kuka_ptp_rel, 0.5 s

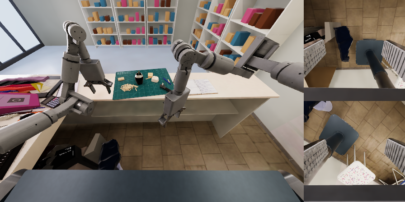R joints -13 81 38 -103 80 109 61, 334 -93 217, -1 1 -100, 62 -78 -1, 81. L joints 17 95 -90 -86 -32 148 -47, 512 298 244, 1 0 -100, -1 -100 0, 81. Torso joints 343. Base. Head 0 48. Camera 59 2 671, 67 0 -74, 0 -100 1

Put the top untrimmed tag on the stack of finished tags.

SET_base({forward 23.5, left -6.0, turn_left 0.00})
